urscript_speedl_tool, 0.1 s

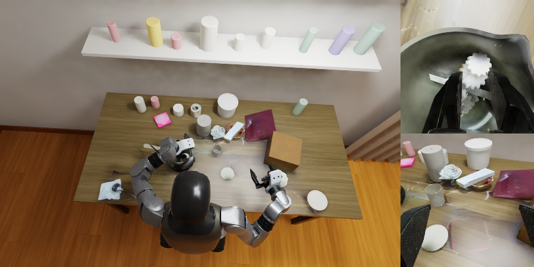R 278 957 333, -32 26 91, 95 7 32, 82. L -57 1049 433, 37 92 11, 30 -1 -95, 23. Camera 1149, 1 88 47, 100 -2 0

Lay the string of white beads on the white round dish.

speedl(in_tool([0.000, 0.000, 0.000, 0.00, 0.00, 0.00]), a=5) # right
rq_move(0) # right
speedl(in_tool([-0.006, -0.041, -0.037, 0.16, 0.00, -0.28]), a=5) # left
rq_move(184) # left
